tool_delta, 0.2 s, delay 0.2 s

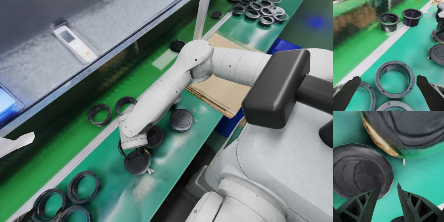R -118 695 242, -6 96 26, -98 0 -21, 29. L -360 554 -37, 1 64 76, 100 0 -1, 82. Camera 755, 0 87 48, 100 0 0

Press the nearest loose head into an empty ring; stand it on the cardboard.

R502500532500501498499 L500500500500500500500
